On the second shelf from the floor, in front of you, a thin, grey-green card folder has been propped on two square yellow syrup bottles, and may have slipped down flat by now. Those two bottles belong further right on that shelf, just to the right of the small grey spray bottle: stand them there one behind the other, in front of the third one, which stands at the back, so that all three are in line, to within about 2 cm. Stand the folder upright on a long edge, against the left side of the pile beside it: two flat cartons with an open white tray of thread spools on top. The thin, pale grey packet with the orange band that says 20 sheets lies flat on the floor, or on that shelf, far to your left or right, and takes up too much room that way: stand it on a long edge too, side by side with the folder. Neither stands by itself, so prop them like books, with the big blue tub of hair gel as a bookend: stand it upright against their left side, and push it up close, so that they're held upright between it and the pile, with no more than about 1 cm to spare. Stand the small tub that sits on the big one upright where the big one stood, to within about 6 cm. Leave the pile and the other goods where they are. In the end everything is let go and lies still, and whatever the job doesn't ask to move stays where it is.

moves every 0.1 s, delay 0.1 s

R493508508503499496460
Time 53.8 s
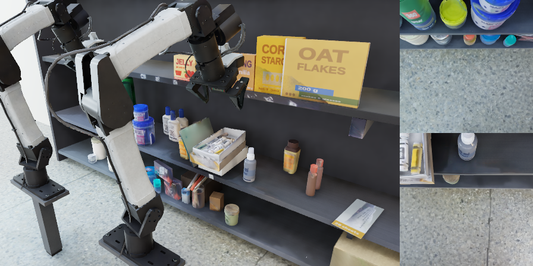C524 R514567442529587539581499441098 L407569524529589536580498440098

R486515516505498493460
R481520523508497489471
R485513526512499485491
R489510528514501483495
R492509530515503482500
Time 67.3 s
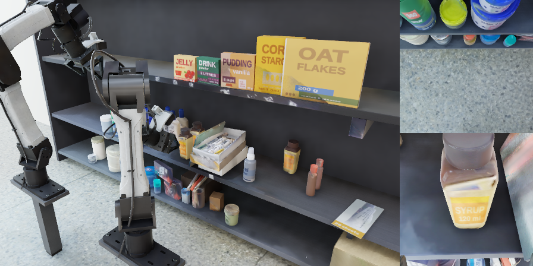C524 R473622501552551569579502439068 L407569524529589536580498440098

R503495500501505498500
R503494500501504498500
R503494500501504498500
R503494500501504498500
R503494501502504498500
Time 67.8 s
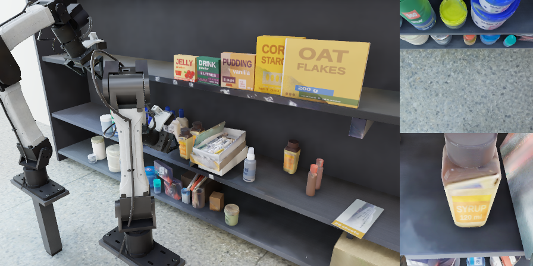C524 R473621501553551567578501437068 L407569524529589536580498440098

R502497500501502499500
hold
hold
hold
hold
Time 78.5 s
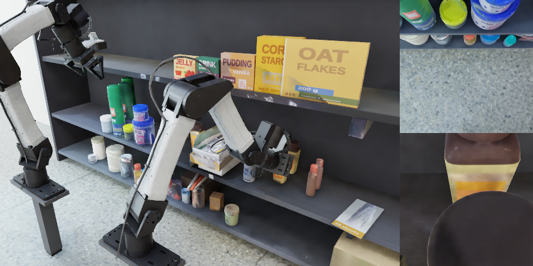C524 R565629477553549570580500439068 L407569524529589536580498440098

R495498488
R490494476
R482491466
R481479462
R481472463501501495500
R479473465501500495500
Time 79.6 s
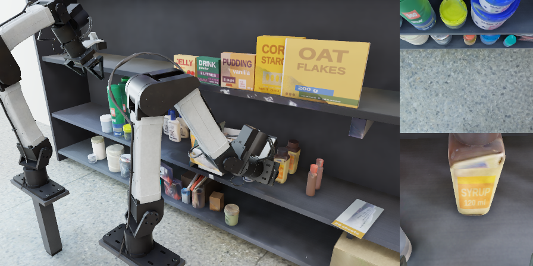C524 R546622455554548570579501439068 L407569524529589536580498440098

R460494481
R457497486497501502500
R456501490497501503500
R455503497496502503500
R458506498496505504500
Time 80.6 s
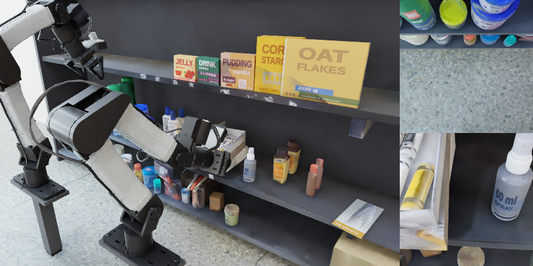C524 R510617461547546576585502447068 L407569524529589536580498440098

R477508505496513502500
R479506506497513501500
R482504508497514500500
R484503510497514500500
R485497513499514499500
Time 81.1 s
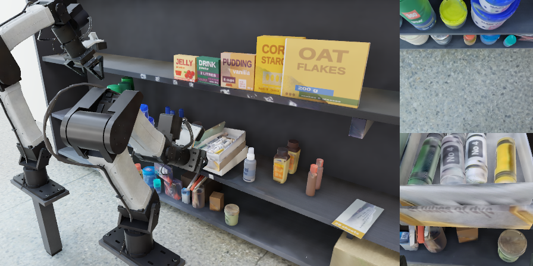C524 R494621469545551574585502447068 L407569524529589536580498440098

R486492515501514498500
R485492516501513498500
R485493516500513497500
R484494516500512497500
R485495518499512497500
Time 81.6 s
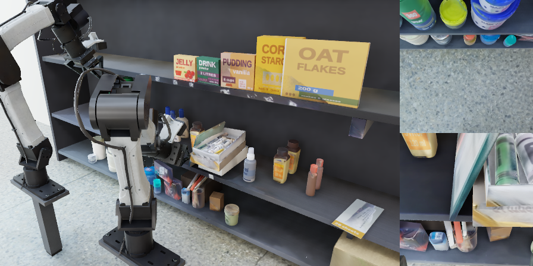C524 R480620480546550573583504445068 L407569524529589536580498440098

R487495519499512497500
R492495523499511497500
R496496525499511496500
R505497528498510496500
R510498530498509495500
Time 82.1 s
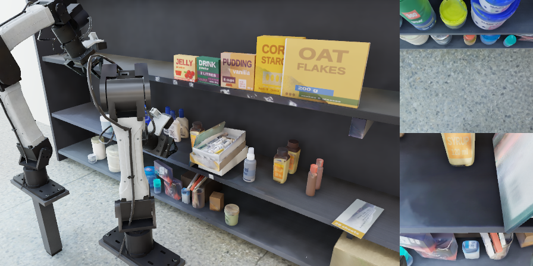C524 R471620493548551572581505442068 L407569524529589536580498440098

R519497530498508495500
R525498530498507495500
R532497527498507495500
R530496524498505495500
R524495521498503496500
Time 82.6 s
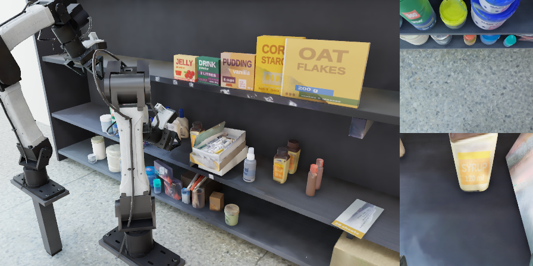C524 R477621506553550568578504437068 L407569524529589536580498440098

R516495514499502497500
R514495512499501497500
R514496511499501497500
R516496512499502497500
R516496511499502497500
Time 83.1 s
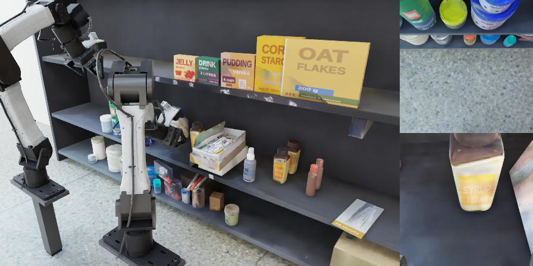C524 R480621512553550569578504437068 L407569524529589536580498440098

R514496509499502497500
R513496508499502497500
R514495509499502497500
R514495508499502497500
R513495506499503497500
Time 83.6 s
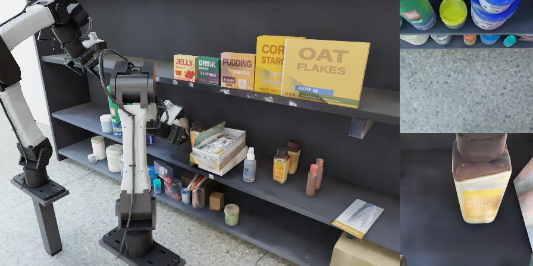C524 R482621515553550569578504438068 L407569524529589536580498440098

R511496502499503497500
R510497501499502497500
R510497500498502497500
R510497500498502497500
R509497500499502498500
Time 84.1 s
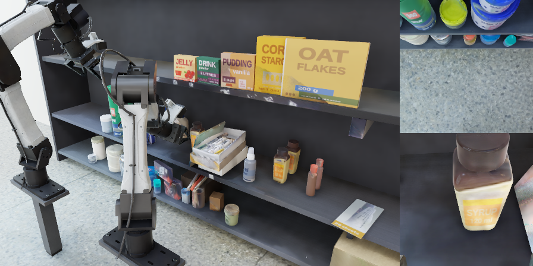C524 R483620517553550569578503437068 L407569524529589536580498440098

R506500498498502498500
R503502497498502498500
R502502497
R502501497
R502501497
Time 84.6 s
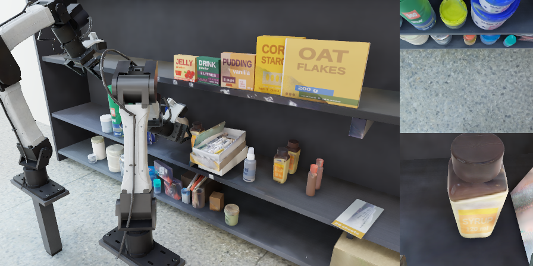C524 R484620517554549568577502437068 L407569524529589536580498440098

R501501498
hold
hold
hold
hold
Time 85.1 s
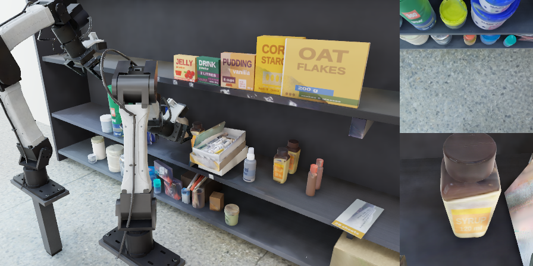C524 R485620516556549567577501436068 L407569524529589536580498440098

hold
R507508507
R514516515
R521520522
R525516527503499501500
R521506530505498502500
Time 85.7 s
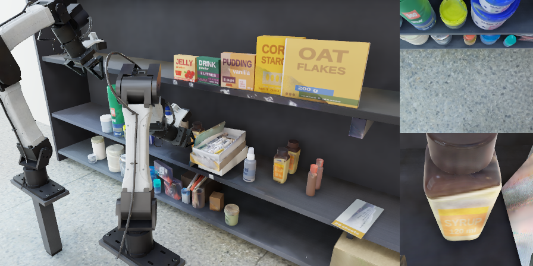C524 R491628520558552562575496433068 L407569524529589536580498440098

R517498532506496502500
R512495529506495502500
R510497525505495502500
R507499520504496502500
R504500517504496502500
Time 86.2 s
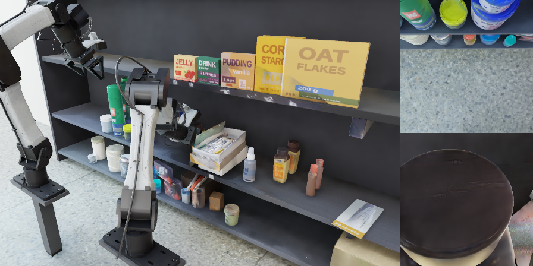C524 R498629528559550563574497433068 L407569524529589536580498440098

R501499512504496502460
R499498509504496502460
R499497507504496502460
R499497507504497502460
R499497507504497502460
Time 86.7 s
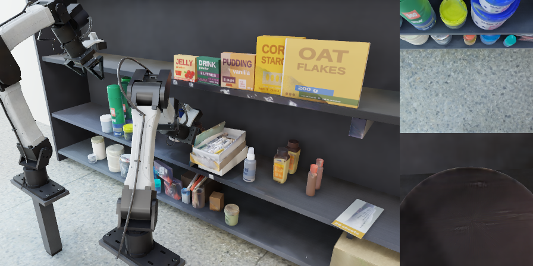C524 R498630530558550564575498434042 L407569524529589536580498440098

R499497506504497502460
R498486503503497502490
R497475499503498501490
R497476498503499501490
R497477497
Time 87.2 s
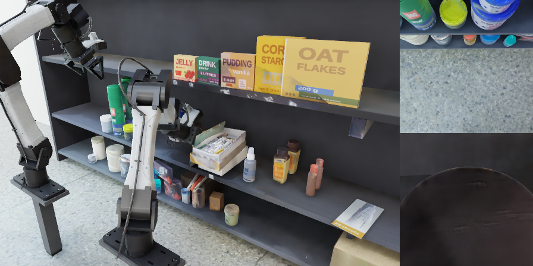C524 R498630530556551565576499435042 L407569524529589536580498440098

R497477498
R498477498
R498477498
R498477498
R499478498503500500490
R500481499503500500490
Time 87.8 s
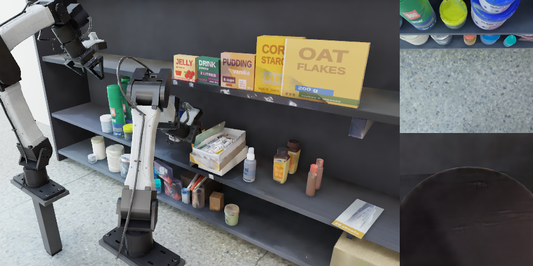C524 R498626530555551566577500436042 L407569524529589536580498440098

R500490499
hold
R500505498
R500505498
R500504499
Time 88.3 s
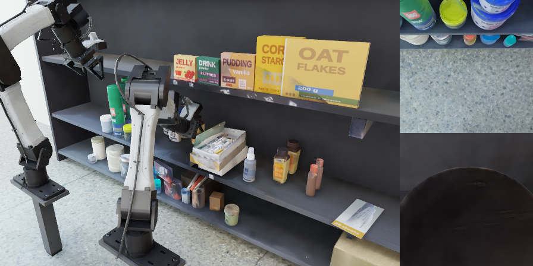C524 R498623530555550567577501436042 L407569524529589536580498440098

R500502500
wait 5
R492501489
R484500479
R477496470
R473483472505500499490
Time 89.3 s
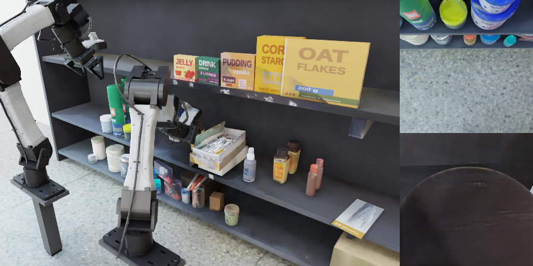C524 R495629522554555564577497437042 L407569524529589536580498440098

R472475474508501499490
R475474474509502499490
R478477472508504498490
R479480471507504498490
R478482470507504498490
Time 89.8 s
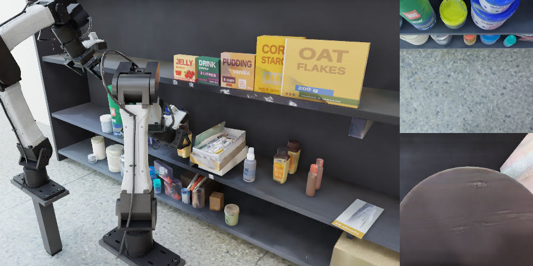C524 R483625509551554567580499440042 L407569524529589536580498440098

R479483468506504499490
R484485466506504499490
R487486463505505498490
R496490459503505498490
R502492457502505498490
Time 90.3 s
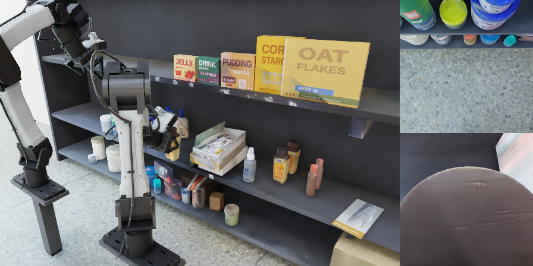C524 R474621495550551570581502441042 L407569524529589536580498440098

R514494457501504498490
R520495459500504497490
R527497464499503497490
R533499468499502497490
R535501471498500497490
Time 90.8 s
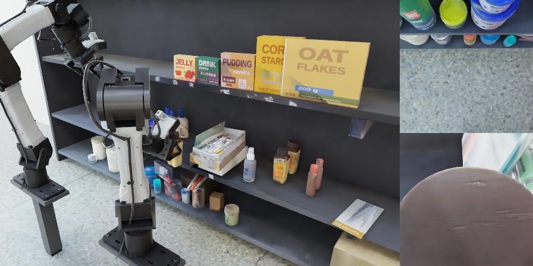C524 R482619479553550569578504437042 L407569524529589536580498440098

R532501474498498497490
R529498479499496498490
R528496482500494498490
R528496483501493498490
R527497483501493498490
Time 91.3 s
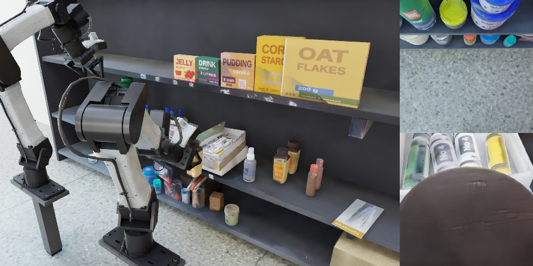C524 R498620466556551565575501434042 L407569524529589536580498440098

R526496485501492498490
R525494487502491498490
R526493488502490497490
R525494489502490497490
R526494491502489497490
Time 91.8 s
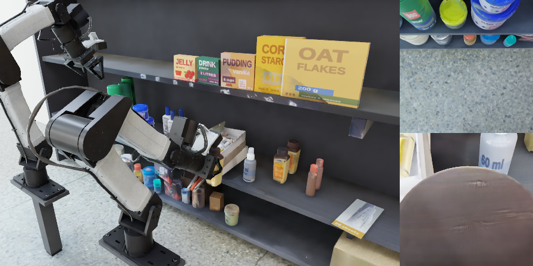C524 R513621454557553562573501432042 L407569524529589536580498440098

R528493494503489496490
R531493499503489496490
R534491504503488496490
R539484512505488494490
R544477517507489491490
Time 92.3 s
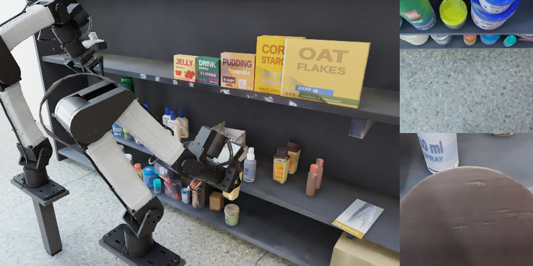C524 R526626446554558561574502433042 L407569524529589536580498440098

R546477522507490490490
R546480524506491491490
R545483528506492492490
R544485530505493492490
R540487534505494492490
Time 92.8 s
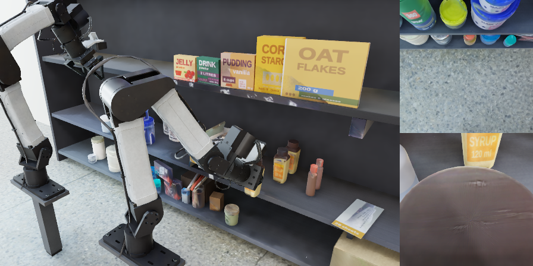C524 R542626451552556565577502436042 L407569524529589536580498440098

R535489534505494493490
R526489529505495493490
R521491527504495494490
R517492527504495495490
R517493527504496495490
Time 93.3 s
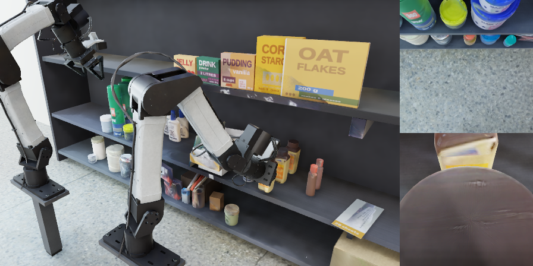C524 R552626458552554566578501437042 L407569524529589536580498440098

R513493522504497495490
R510496518504497495490
R509498515504498495490
R510499514504498495490
R509499514503498496490
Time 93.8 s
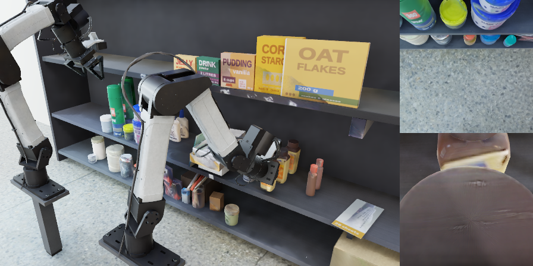C524 R553629460552553567579501438042 L407569524529589536580498440098

R508499513503498496490
R508500513503498496490
R508498513504498495490
R507498512503498496526
R505498511503498497526
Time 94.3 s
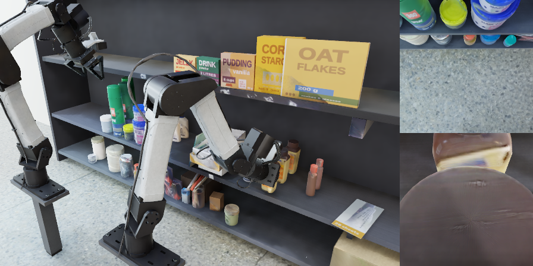C524 R554630461553552567579500438044 L407569524529589536580498440098

R504498510502498498524
R503501509
R502502509
R501503507
R499504505
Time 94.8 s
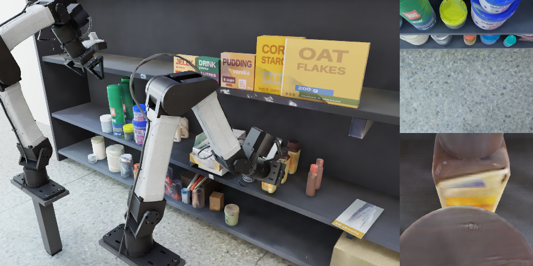C524 R556629463553549569579499439068 L407569524529589536580498440098

R498503502
R499501502
hold
hold
hold
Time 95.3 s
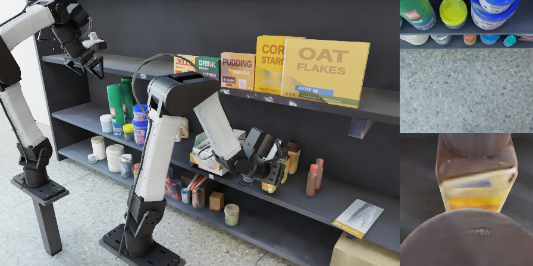C524 R556629464553550569579499439068 L407569524529589536580498440098

hold
hold
R492498489
R484496477
R477493466
R474487459
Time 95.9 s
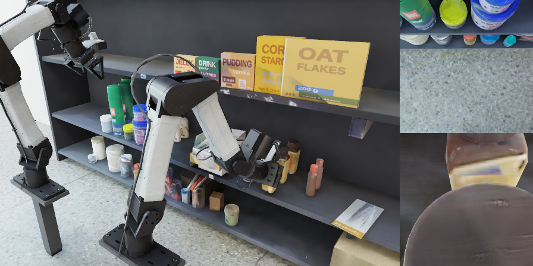C524 R552630460551551570580502440068 L407569524529589536580498440098

R479485457498500495482
R479491456494499494482
R490503458488497491490
R500510461483496488500
R508514466479495485500
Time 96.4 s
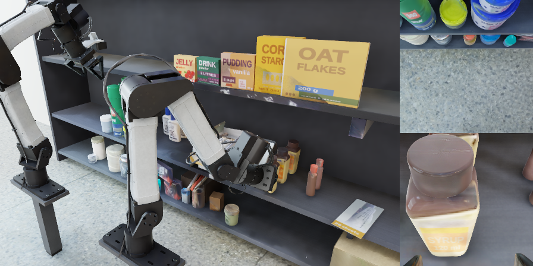C524 R550623446558546567579490439050 L407569524529589536580498440098

R510517468477495484500
R513519470477495483500
R517519469476496482500
R522514468477497480500
R525507468477498477500
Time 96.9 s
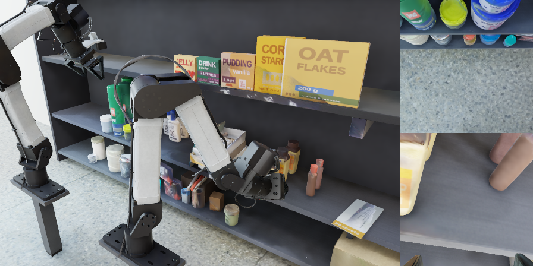C524 R555630437562550560578462450050 L407569524529589536580498440098

R529504467477498476500
R530502468477498475500
R532501467477499475500
R531501467476499475500
R530500467476499475500
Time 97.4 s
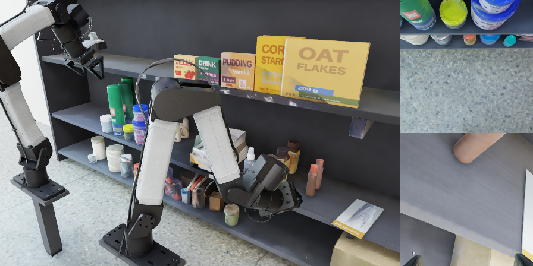C524 R565634427571546553567434466050 L407569524529589536580498440098

R530499467476499475500
R530500466477499475500
R529500466477499475500
R527499468478500476500
R523497472480500479500
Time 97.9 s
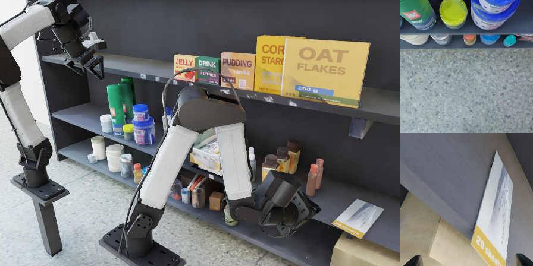C524 R575637417581537546548413486050 L407569524529589536580498440098

R519495476482500481500
R513495482487500486500
R510497483489500489500
R508499485490500491500
R508500485491500492500
